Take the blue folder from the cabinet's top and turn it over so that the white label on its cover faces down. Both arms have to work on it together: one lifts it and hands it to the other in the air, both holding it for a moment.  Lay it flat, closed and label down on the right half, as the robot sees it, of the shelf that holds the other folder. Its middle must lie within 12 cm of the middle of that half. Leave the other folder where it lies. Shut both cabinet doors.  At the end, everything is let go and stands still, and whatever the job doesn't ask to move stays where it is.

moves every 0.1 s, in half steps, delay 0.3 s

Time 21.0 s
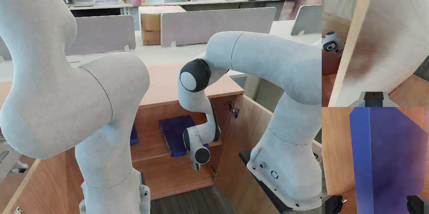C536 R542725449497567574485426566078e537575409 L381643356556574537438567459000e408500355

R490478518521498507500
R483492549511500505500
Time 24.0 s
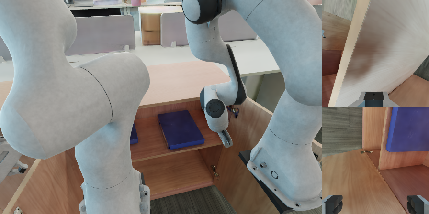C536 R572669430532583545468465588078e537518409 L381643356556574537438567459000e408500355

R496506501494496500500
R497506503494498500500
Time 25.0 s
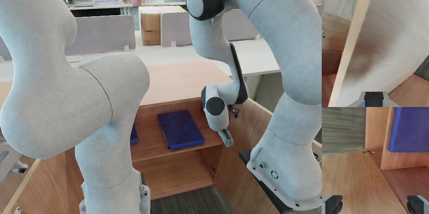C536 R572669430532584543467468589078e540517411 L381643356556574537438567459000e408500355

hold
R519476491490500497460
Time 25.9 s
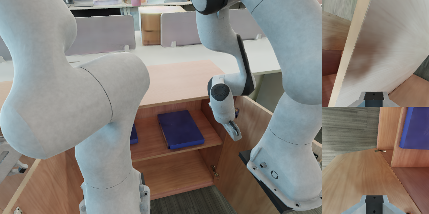C536 R580660427535590525468486594000e545510411 L381643356556574537438567459000e408500355

R630374473473496533500
R639384472481494536500
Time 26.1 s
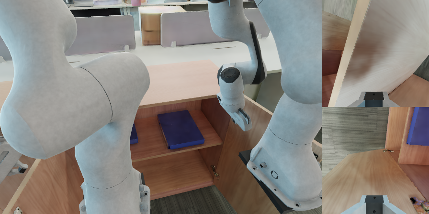C536 R588649427532594513469498595000e553502411 L381643356556574537438567459000e408500355

R648412468492492533500
R650434469499490531500
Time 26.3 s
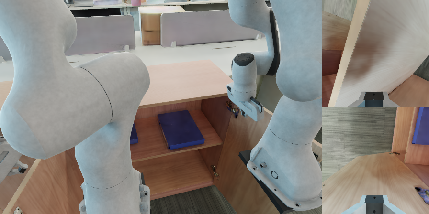C536 R596639426525597502469506595000e565495411 L381643356556574537438567459000e408500355

R651474471504488526500
R653504474506488521500
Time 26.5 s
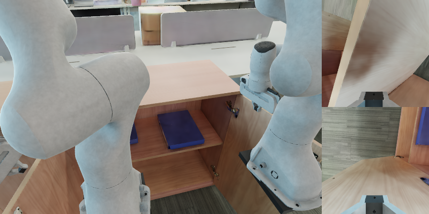C536 R608631424516599497467509594000e581488409 L381643356556574537438567459000e408500355

R611566480506490514500e654550491
R567618485503492509500
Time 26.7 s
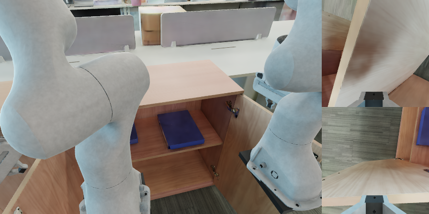C536 R619626422508600497464506593000e597485405 L381643356556574537438567459000e408500355

R519632491498494506500
R485632493494496505500
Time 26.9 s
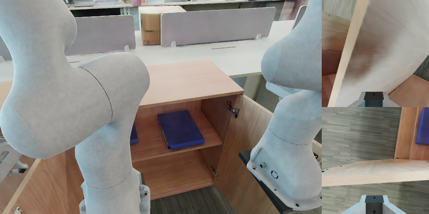C536 R631625420503600500462501592000e610484401 L381643356556574537438567459000e408500355

R467596498492498504500 L510500501
R466560500 L518500502
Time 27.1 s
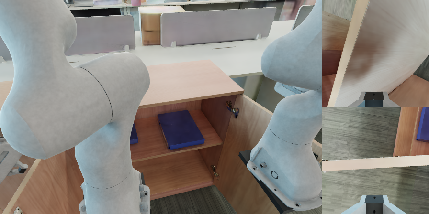C536 R638630418502600503460498592000e620487398 L381643356556574537438567459000e408500355

R472532496 L527500502
R477518493 L535500502
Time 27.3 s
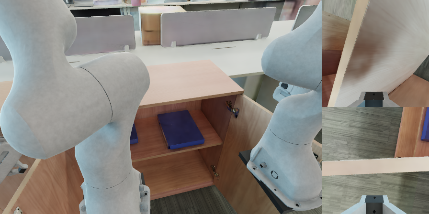C536 R637638417500600501459499591000e626492401 L381643356556574537438567459000e408500355

R473514485501500498500 L543498503500498500500
R467514477499496497500e507494490 L547496502502496501500
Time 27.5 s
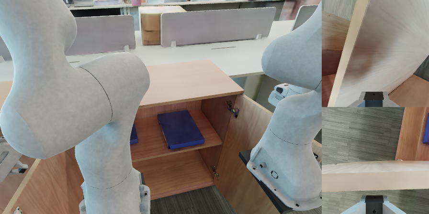C536 R634642417499600500458499591000e627495403 L381643356556574537438567459000e408500355

R459512471499492497500 L556494503502492501500
R454508461499486497500 L563492505503488503500
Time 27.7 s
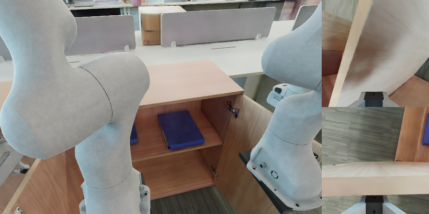C536 R633642418499600500457499590000e627496403 L383644356557574537439567458000e408500356

R436504451498480499500 L578488512505484504500
R418500445498474499500 L600486514508482502500
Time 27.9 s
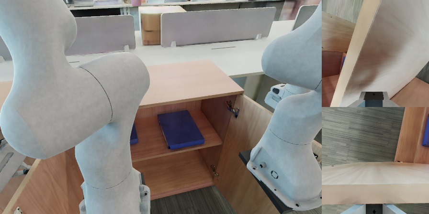C536 R631643418499600501456499590000e627496403 L386644355558573536440568458000e408500356

R394500442496466499500 L628482525508478500500
R376500441496458499500 L647480533508476500500
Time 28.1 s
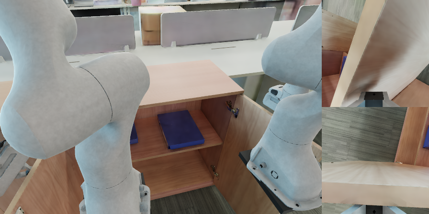C536 R629644417499600501453499588000e628495402 L388645355557573537441568456000e408500356

R354500444497452497500 L665480549508474500500
R340500448497446497500e440484523 L675476563509472499500
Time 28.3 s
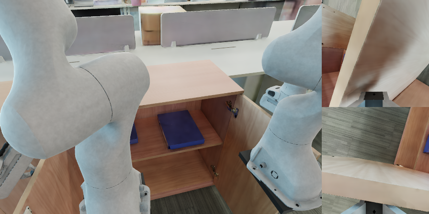C536 R625644415499600501448498585000e628494401 L392645355555573540444568453000e409499356

R325498463497440497500e417486537 L679474585509472499500
R318498473497438497500 L677474599509470499500
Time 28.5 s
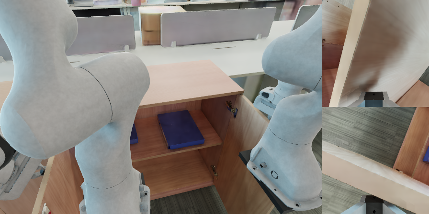C536 R617644413499600501440498580000e626493402 L401646356553572545448569450000e410498355

R320498494499438497500 L661472617508470500500
R326498515501438496500 L647472627508470500500
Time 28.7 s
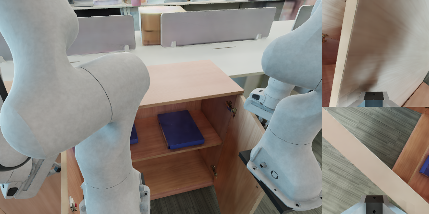C536 R606644412499600501430498571000e622493404 L412646360550571550453571447000e412496356

R340498543512438495500 L623470637508472502500
R353500563522440496500 L605470641508472502500
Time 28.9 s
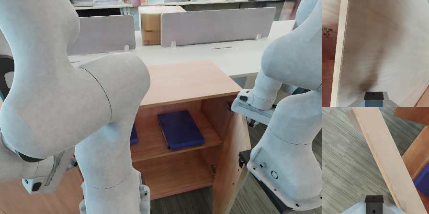C536 R592644412498600500420498559000e615492407 L424646367546569556459573445000e414496359

R500500500500500500500 L500500500500500500500
R500500500500500500500 L500500500500500500500
